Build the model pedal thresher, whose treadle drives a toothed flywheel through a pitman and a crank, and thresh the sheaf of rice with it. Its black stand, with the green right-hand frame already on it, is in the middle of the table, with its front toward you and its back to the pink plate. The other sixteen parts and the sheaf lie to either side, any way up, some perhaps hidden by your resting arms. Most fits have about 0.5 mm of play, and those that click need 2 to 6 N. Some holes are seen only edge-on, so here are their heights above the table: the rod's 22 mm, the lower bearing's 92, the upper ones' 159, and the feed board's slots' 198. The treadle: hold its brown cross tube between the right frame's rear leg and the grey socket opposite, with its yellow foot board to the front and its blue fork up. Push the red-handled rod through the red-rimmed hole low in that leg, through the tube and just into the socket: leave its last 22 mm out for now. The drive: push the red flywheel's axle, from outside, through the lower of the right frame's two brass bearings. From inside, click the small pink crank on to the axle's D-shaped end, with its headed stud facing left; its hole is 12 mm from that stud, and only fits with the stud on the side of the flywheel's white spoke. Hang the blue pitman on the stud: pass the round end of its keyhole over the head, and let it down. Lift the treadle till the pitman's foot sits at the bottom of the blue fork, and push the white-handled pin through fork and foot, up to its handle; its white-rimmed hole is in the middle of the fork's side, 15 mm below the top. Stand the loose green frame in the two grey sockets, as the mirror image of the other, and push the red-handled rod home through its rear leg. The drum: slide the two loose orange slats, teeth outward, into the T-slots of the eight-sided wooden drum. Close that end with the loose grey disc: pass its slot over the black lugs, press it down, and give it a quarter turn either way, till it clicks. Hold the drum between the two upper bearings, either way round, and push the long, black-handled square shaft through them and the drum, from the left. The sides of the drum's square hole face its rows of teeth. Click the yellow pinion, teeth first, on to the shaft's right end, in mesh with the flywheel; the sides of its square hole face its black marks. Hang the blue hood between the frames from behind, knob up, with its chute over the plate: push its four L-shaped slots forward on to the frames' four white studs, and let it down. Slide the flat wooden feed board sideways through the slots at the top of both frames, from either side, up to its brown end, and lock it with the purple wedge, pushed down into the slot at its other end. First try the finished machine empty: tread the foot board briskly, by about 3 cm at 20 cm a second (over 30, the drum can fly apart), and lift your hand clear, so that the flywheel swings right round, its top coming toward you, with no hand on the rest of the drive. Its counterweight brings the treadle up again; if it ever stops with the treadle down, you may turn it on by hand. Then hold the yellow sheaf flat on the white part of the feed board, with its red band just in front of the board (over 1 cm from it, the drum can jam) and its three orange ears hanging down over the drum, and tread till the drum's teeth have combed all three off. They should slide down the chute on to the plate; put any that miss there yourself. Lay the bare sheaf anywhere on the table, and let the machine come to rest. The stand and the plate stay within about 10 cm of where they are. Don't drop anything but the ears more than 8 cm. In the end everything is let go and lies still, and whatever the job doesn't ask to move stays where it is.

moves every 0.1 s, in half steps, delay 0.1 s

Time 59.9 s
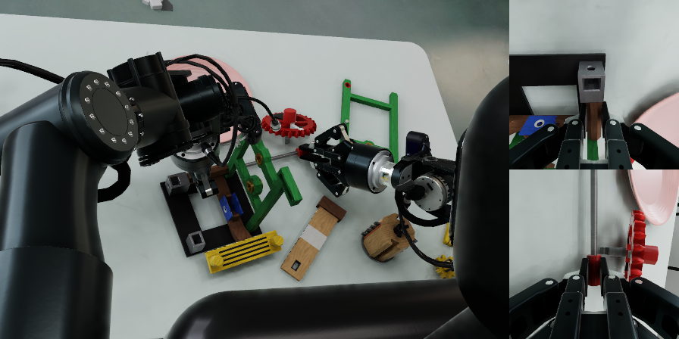C558 R582706377450569553472429565014e648622307 L534707358521597514537505407019e489604312

L501502496
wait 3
R500500498
R503500496 L500500498498500502490
R497500496500498502490
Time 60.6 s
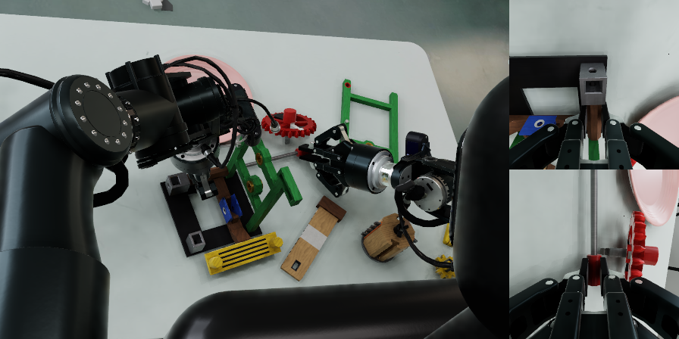C558 R582706376450569553472429565014e648622307 L534707357522597513538504408019e489605311

R492500497499498504490
R492500497
R492500497
R490498499
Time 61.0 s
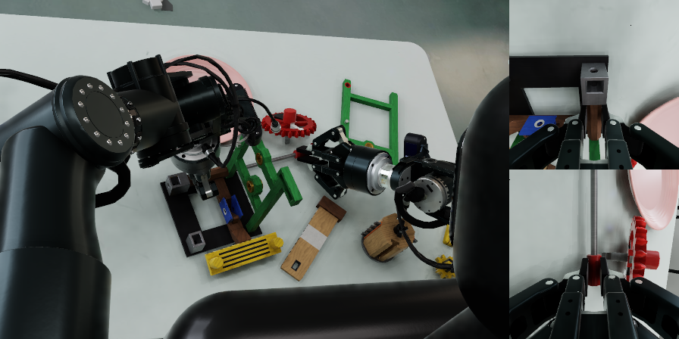C558 R581706376449568552473429565014e648623307 L534707357521597513538504408019e489606311

R488498496 Le492512497
R488498496 Le490512497
R492498499
R496500499
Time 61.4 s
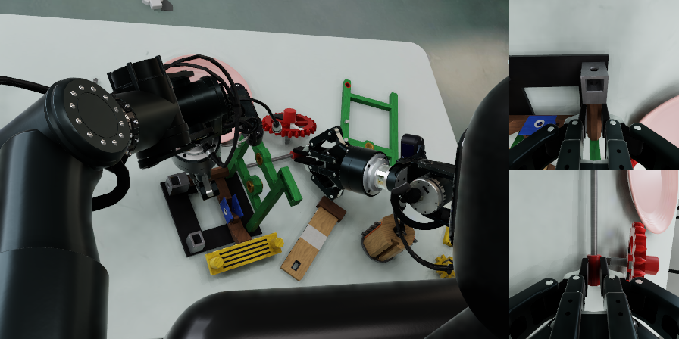C558 R579706375449568552473429565014e648623307 L534707357521597512538504408019e488607311

hold
hold
hold
hold
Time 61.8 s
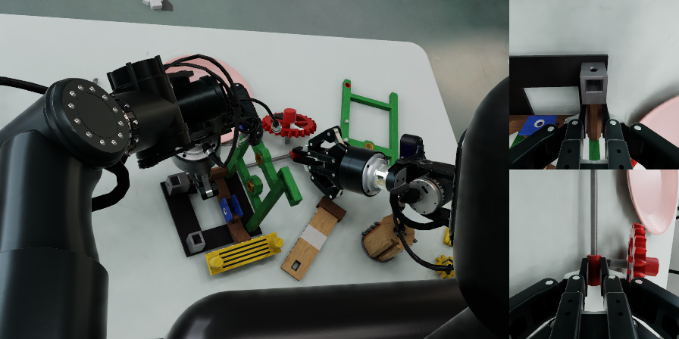C558 R579706375449568552473429565014e647623307 L534707357521597513538504408019e488607311

hold
hold
R494500497
R491502495
